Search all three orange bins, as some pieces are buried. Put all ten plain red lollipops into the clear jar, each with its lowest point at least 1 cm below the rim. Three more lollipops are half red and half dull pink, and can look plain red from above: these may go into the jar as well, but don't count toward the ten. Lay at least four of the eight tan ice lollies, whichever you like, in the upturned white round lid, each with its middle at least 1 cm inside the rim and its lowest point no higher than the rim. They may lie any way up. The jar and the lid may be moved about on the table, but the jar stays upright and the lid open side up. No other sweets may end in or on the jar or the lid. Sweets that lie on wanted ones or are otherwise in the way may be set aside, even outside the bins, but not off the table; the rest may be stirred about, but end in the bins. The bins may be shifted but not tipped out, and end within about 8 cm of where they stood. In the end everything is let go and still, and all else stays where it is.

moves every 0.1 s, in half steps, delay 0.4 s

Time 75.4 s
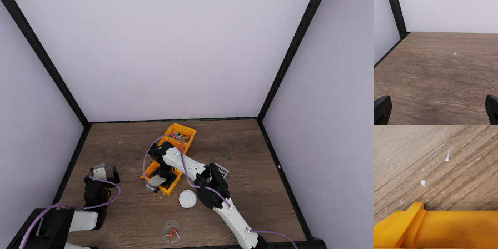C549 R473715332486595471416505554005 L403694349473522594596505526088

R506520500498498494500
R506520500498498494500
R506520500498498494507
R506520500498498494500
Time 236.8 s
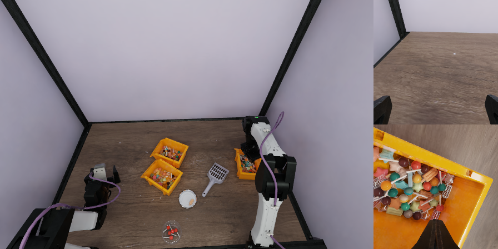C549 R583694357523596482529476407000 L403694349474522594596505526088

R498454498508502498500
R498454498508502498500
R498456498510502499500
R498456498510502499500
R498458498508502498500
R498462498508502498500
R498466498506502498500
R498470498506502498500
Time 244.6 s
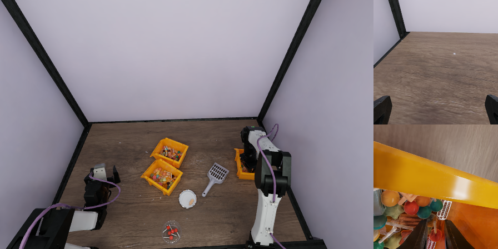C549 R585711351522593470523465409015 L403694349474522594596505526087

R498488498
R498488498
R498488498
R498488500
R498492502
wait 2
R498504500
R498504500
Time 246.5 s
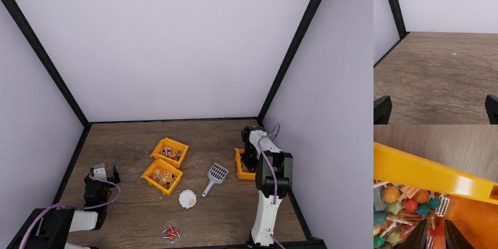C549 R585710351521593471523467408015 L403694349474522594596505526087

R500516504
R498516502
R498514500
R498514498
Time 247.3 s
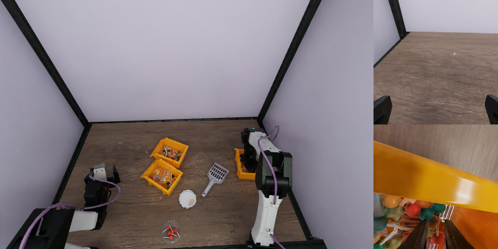C549 R585712352521594473523468408015 L403694349474522594596505526087

R498514498
R498514498
R498514498
R498514498
R498512498
R498512498
R498510496
R498512498
R498512498
R498510498
R498510498
R498510496
R498510498
R498512498
R498510498
R498510498
R498510498
R498510498
R498510498
R498510498
R498506498
R498506498
R498506498
R498506498
R498506498
R498506498
R498506498498500500495
R498506498498500500495
R498506498500500500495
R500504498498500500495
R500504498498500500495
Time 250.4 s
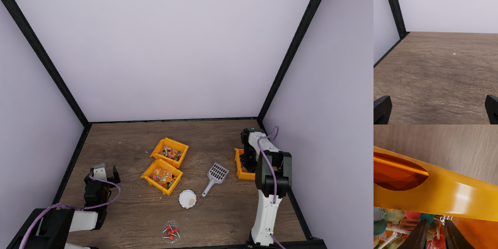C549 R585713352521594472523468408015 L403694349474522594596505526087

R500504498498500500495
R498504498498498500495
R500504498
R500504498
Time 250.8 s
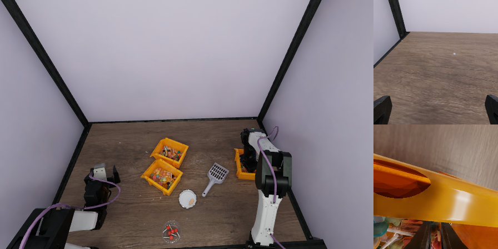C549 R585713352521594472523468408004 L403694349474522594596505526087

R500504498
R500504498
R500504498498500500507
R500504498
R500504498
R500504498
R500504498
R500504498
R500504498
R500504498
R500494500
R500486500
R500462504500500500500
R500440508
R495404518510500499500
R491376526518500497500
R485368523524500495500
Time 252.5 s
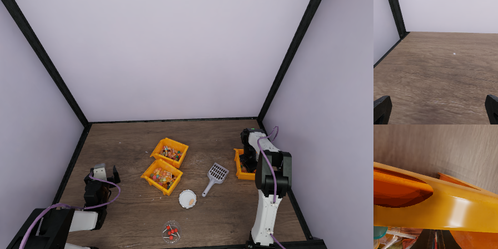C549 R585713351521593471523467409002 L403694349474522594596505526087

R481360521528500496500
R479376511526500495500
R480394503524500497500
R459424476516492503500
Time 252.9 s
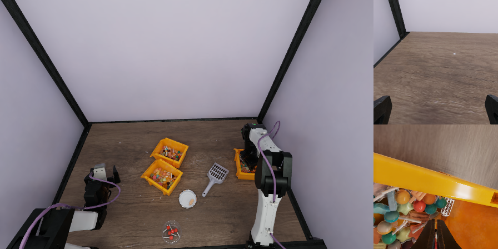C549 R585705355522594474524469408002 L403694349474522594596505526087

R438442457512482507500
R400454426509468515500
R373458411511454521500
R357462406513444527500
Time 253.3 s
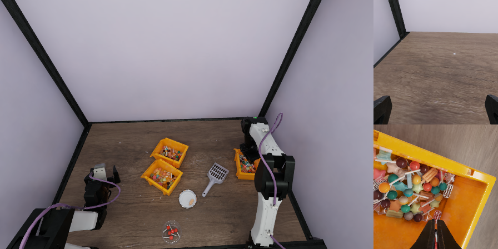C549 R581694357523596482525476406002 L403694349474522594596505526087

R349464408514436529500
R349472410514430531500
R347478407512426533500
R347480405512422533500
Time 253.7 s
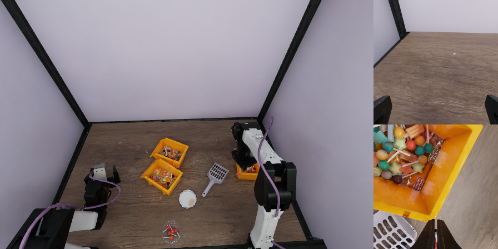C549 R564692342520596482545475414002 L403694349474522594596505526087

R347480405512418533500
R347480405514414533500
R347482405514412533500
R351484408514420531500
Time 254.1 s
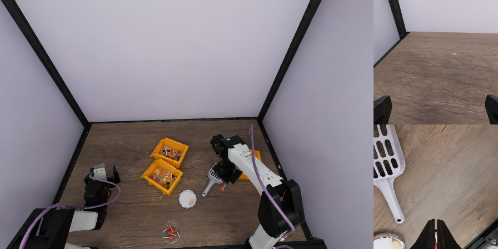C549 R541690325513599489576483437002 L403694349474522594596505526087

R353484410514430529500
R358488414511452525500
R362492420509470521500
R369496433507490516500
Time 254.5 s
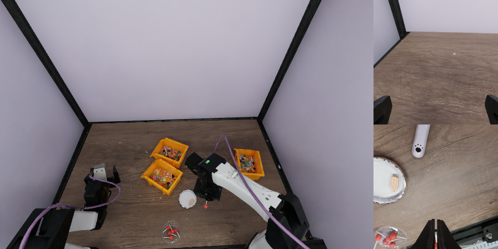C549 R518691308505600495597494478002 L403694349474522594596505526087

R373492443507502516500
R398482460507510518500
R419476474507512516500
R448472493507512516500
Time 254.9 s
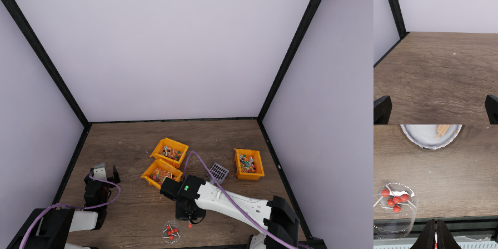C549 R500693292503600497600497506002 L403694349474522594596505526087

R464470504507510514500
R475472509505508514500
R477472509505506512500
R477472509505504512500
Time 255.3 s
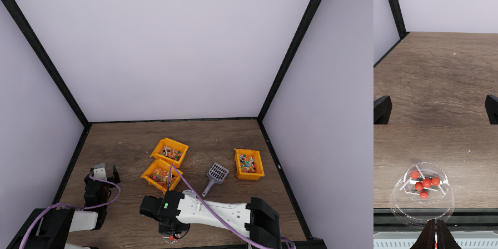C549 R489695285501600498600499505001 L403694349474522594596505526087

R477470509505504512500
R477470509505504512500
R477470509505504512500
R477472509505504512500
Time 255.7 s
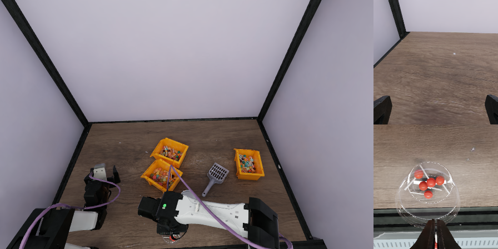C549 R489695285501600498600499503001 L403694349474522594596505526087

R479472509505504512500
R482474507505504512500
R488480507505502510500
R488480507506502508500
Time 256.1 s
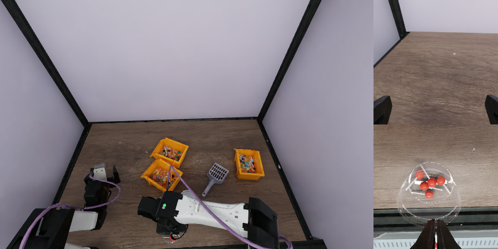C549 R488695285500600498600500503001 L403694349474522594596505526087

R488480505506502508500
R488480505506502508500
R488480505506502508500
R488480505506502508500
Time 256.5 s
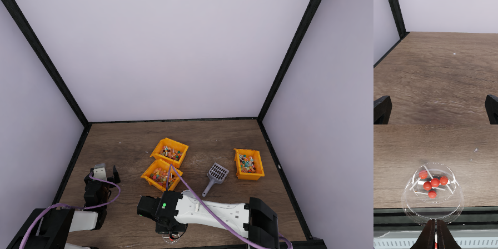C549 R488694285499600498600501502001 L403694349474522594596505526087

R488480507506502508500
R488480507506500508500
R490482507506500508500
R490482507506500508500
R490482507506500508500
R490482507506500508500
R492482508506500508500
R492482508506500508500
R492482506504500508500
R492482506504500506500
R492482506504500506500
R493486510504500506500
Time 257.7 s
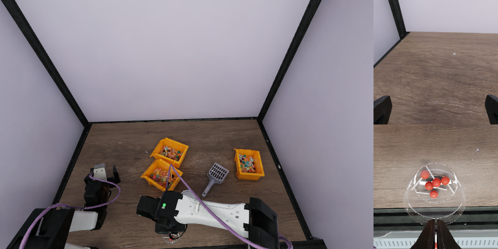C549 R487694285499600499600501502001 L403694349474522594596505526087

R495490514504500506500
R497496520504500504500
R497500526
R497502526
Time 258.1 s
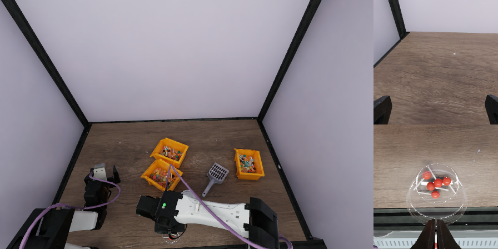C549 R486693286498600499600502502001 L403694349474522594596505526087

R499502526
R499510518
R499518514
R499540510
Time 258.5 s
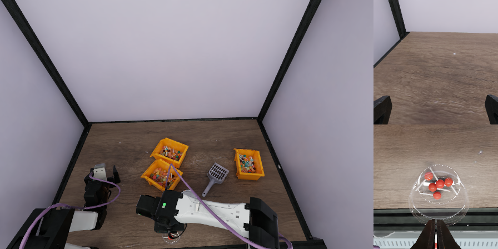C549 R486693287497600499600503501001 L403694349474522594596505526087

R503562510
R508582508
R505588510
R499572510
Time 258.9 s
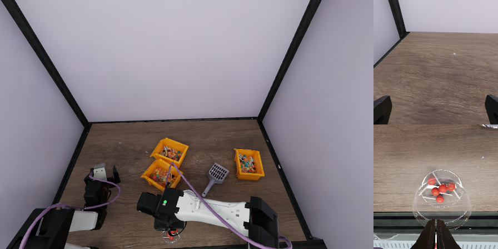C549 R485694288494600500600506501001 L403694349474522594596505526087

R497554512
R495530512
R499518512
R503514510502498500515
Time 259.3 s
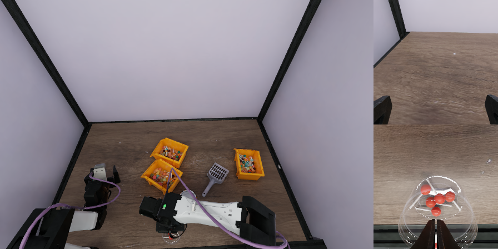C549 R487705288497600499600503501001 L403694349474522594596505526087

R510514509500498498515
R512514507500498498511
R514514507
R514514507
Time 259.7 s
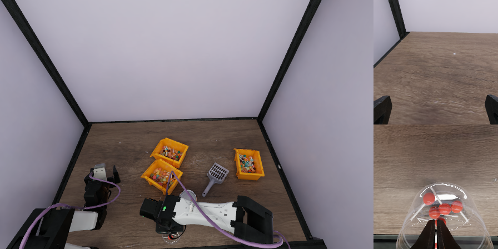C549 R485707288494600500600506501004 L403694349474522594596505526087

R512512507
R512512507
R512512507
R512512507
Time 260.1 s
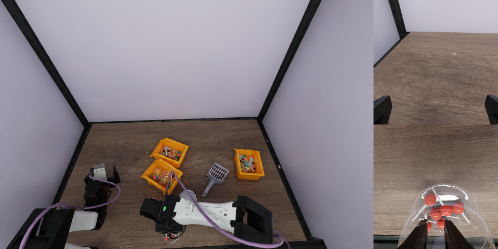C549 R485708288494600500600506501015 L403694349474522594596505526087

R512512505
R512512505
R512510505
R508506504
R508506504
R508506504
R508506502
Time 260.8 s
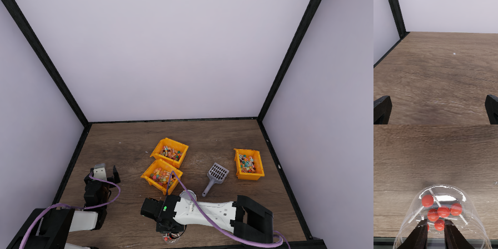C549 R485708289494600500600506501015 L403694349474522594596505526087

R508506502
R506506502
R506504502
R504504502
R506504502
R506504502
R506504502
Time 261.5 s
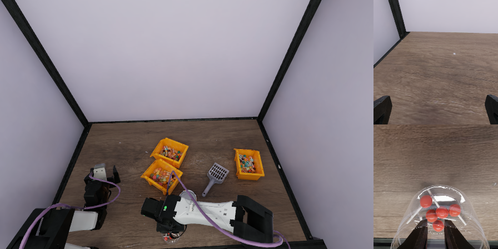C549 R486709289495600500600505502015 L403694349474522594596505526087

R506504502
R504504502
R504504502
hold
R502488500
R502474500
R502438500
R500404502
R498380504
R504374506
R537402518500498496500
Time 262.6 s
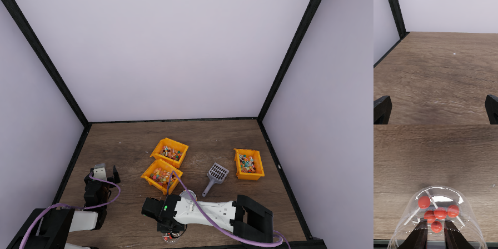C549 R486709289496600500600504502015 L403694349474522594596505526087

R564428532498496492500
R603456560497494486500
R624468579497492486500
R643478590497488484500
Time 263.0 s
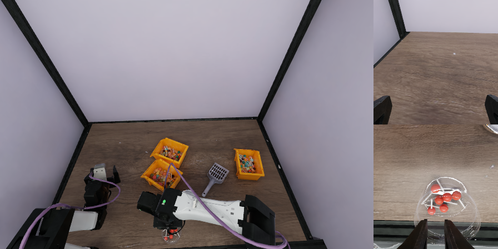C549 R484694291493600501600507502015 L403694349474522594596505526087

R655486591495486482500
R653490591493482480500
R651490590493480480500
R651490590493478480500
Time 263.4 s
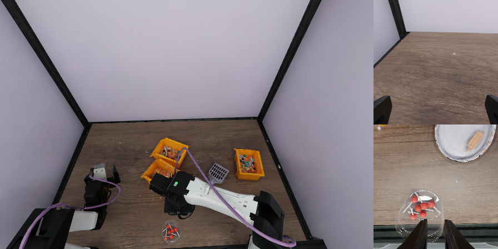C549 R499690304499600499600501499015 L403694349474522594596505526087

R649490590493478480500
R647492592491476479500
R641492600491474479500
R638490606491470479500
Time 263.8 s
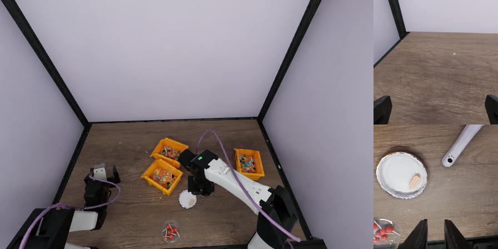C549 R523690321507600497600493499015 L403694349474522594596505526087

R638488606491466479500
R641486604491464481500
R641486604489462481500
R639486600487460481500
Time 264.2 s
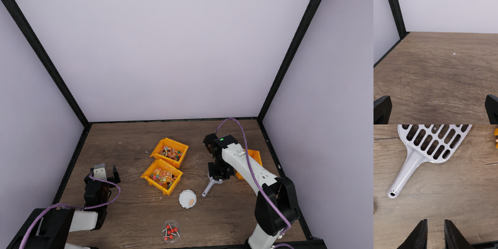C549 R543691335514599494599486503015 L403694349474522594596505526087

R635486598485458481500
R612488576483462483500
R591490559485466487500
R559500527484474491500
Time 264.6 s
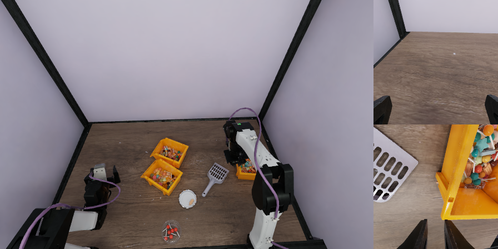C549 R568691355524597493596478515015 L403694349474522594596505526087

R536510506488480493500
R527530491488488495500
R525550489492492498500
R527564489492496498500
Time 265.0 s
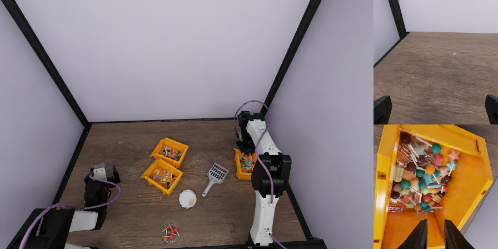C549 R584692368530595492592473529015 L403694349474522594596505526087

R528564496
R522546505
R516536507
R510518509
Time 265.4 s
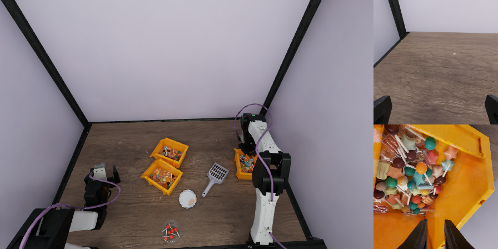C549 R588700365531594486590475536015 L403694349474522594596505526087

R506508508
R506500506
R504498504
R504498500
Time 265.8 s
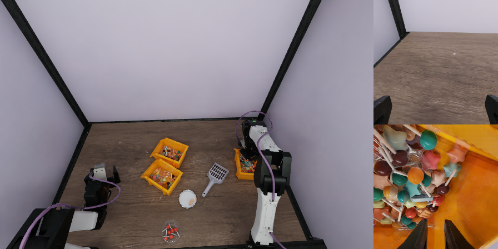C549 R590706364531594486590475536015 L403694349474522594596505526087

R504498498
R504498498
R504498498
R504498498
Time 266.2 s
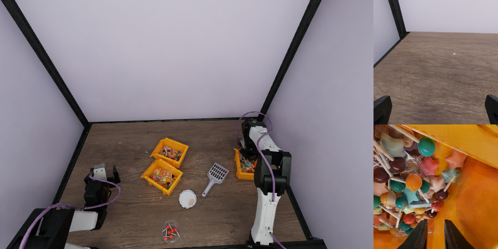C549 R590707365532594487590475536015 L403694349474522594596505526087

R504498498
R502498498
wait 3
R496488500
R494478502
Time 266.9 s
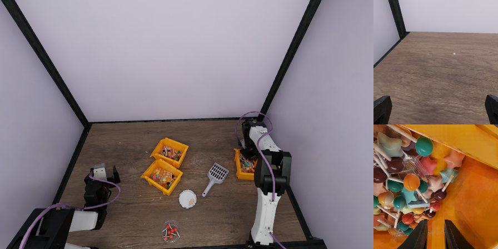C549 R591706365532594487590474536015 L403694349474522594596505526087

R486452505504500500500
R477426511508500500500
R469408514510500499500
R463400514510500499500
R462418508508500500500
R466440500
R480482491498504500500
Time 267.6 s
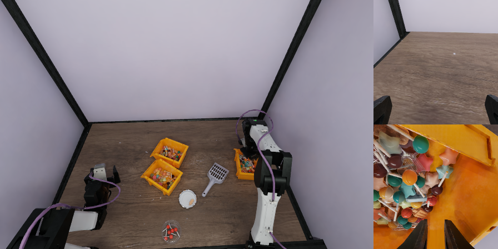C549 R590701367533594489589473536015 L403694349474522594596505526087

R493506490
R502530492498504502500
R511554491496504502500
R512562493496502502500
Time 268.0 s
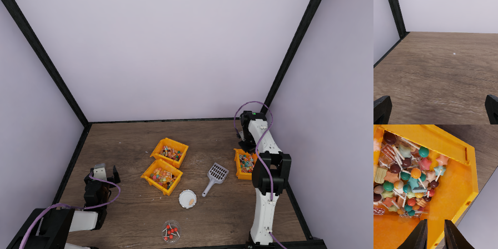C549 R587693368533594492589472537015 L403694349474522594596505526087

R518558501
R516546507
R512538509502500502500
R503522510
